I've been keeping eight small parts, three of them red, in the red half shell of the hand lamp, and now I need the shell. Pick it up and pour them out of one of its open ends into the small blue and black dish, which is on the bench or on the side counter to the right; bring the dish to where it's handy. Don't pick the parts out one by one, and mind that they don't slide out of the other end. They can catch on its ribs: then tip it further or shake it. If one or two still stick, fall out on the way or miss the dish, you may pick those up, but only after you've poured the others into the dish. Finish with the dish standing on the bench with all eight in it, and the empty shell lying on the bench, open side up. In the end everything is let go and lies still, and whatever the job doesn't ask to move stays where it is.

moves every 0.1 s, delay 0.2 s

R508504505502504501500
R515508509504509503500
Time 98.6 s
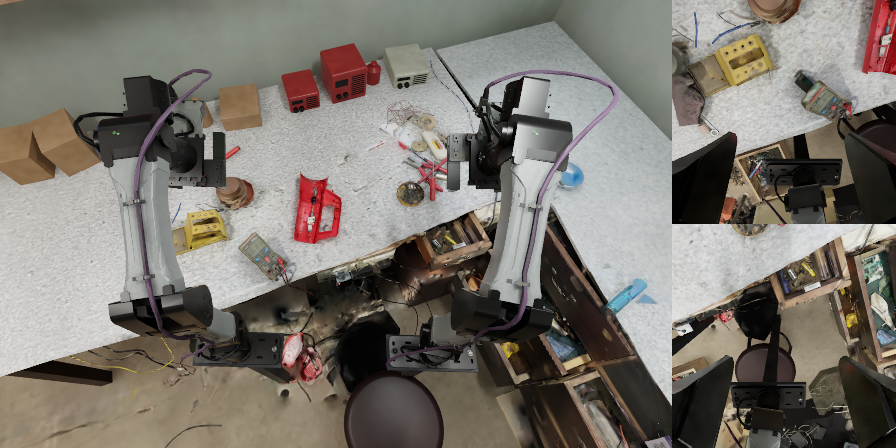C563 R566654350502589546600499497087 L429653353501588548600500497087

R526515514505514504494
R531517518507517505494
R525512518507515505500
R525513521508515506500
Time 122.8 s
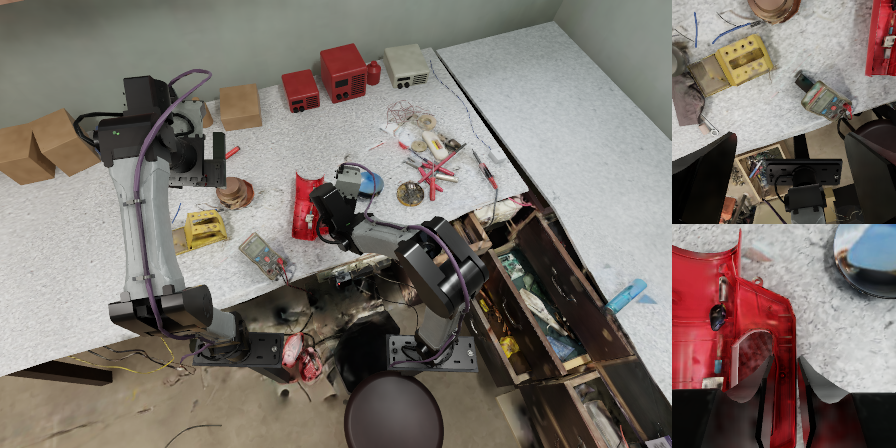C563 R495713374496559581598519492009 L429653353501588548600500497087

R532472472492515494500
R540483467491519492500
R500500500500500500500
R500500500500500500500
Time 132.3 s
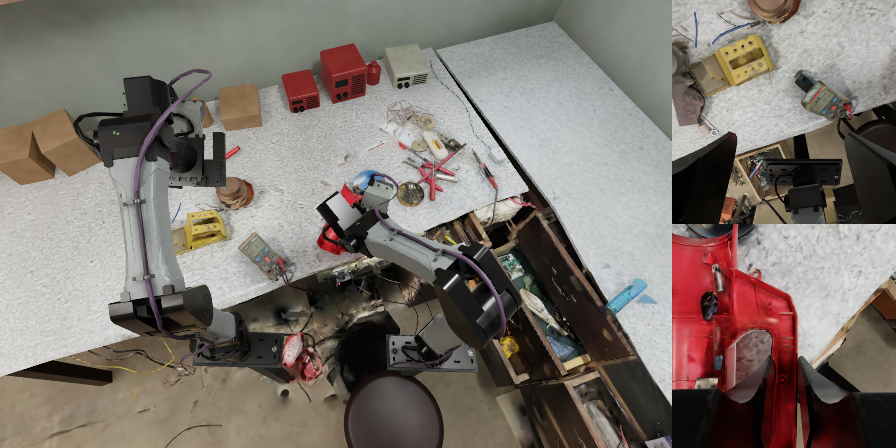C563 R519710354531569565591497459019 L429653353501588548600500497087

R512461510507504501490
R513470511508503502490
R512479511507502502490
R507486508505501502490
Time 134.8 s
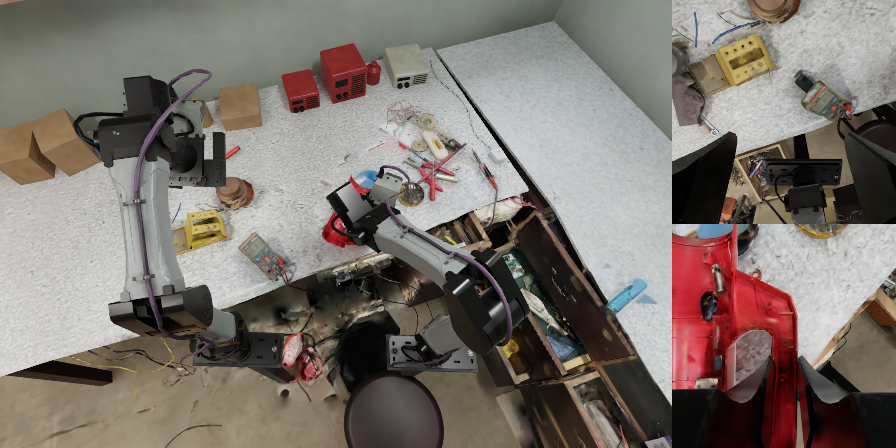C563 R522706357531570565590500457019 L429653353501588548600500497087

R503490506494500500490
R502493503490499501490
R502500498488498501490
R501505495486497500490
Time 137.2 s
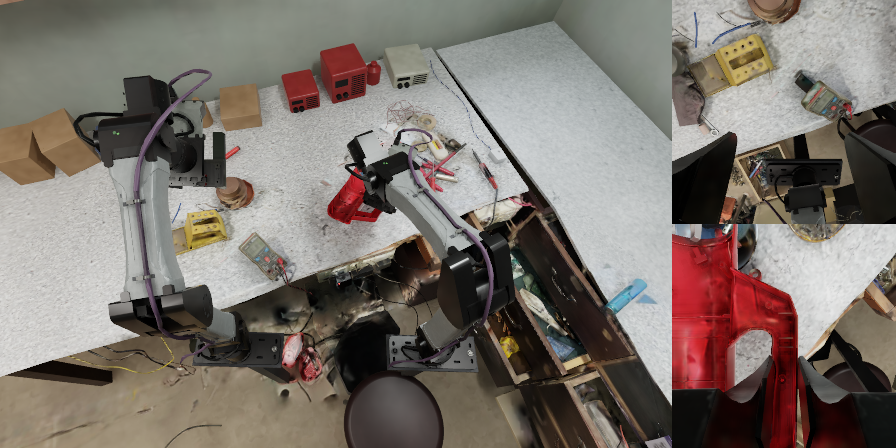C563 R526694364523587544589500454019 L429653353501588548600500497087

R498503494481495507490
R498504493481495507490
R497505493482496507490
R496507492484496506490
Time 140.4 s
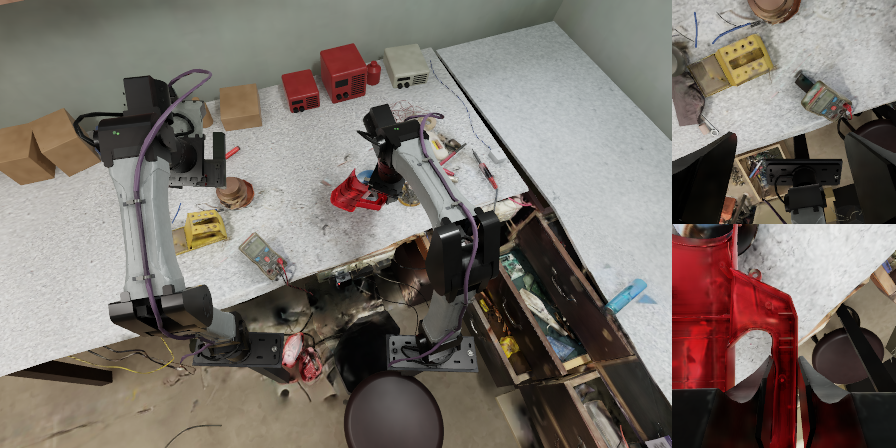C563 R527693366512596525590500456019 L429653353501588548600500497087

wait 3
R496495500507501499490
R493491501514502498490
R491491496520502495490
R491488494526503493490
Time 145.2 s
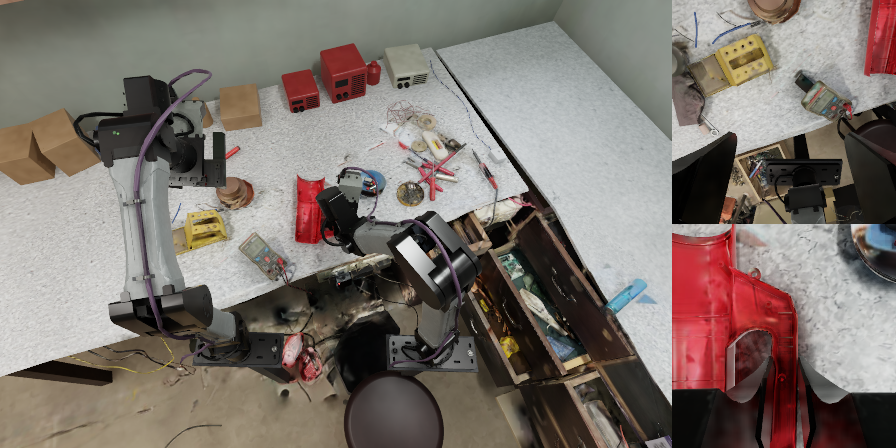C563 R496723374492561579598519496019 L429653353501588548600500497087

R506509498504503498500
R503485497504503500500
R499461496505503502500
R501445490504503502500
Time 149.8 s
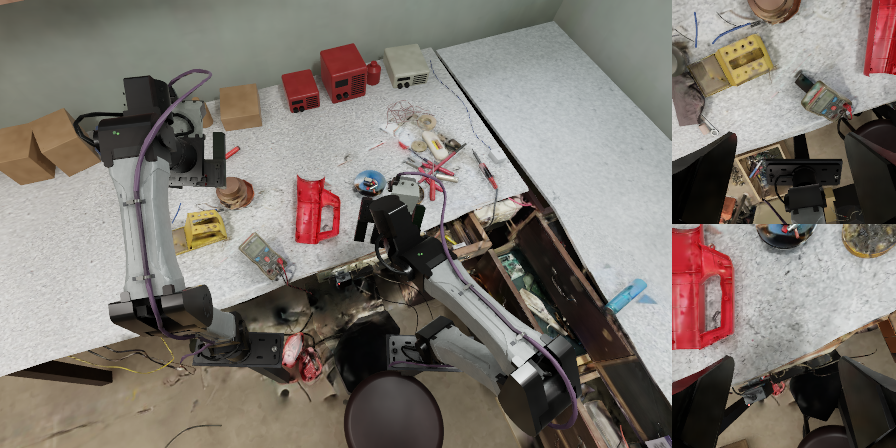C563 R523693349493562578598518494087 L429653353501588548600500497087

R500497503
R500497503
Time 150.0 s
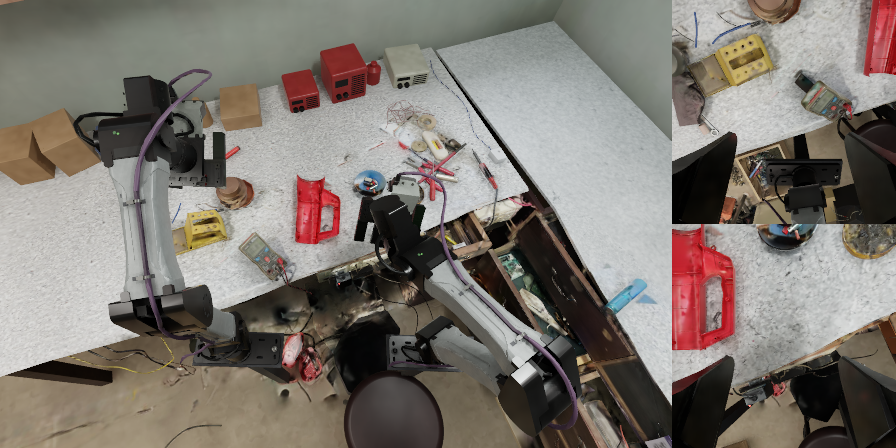C563 R523692349493561579598518495087 L429653353501588548600500497087

done
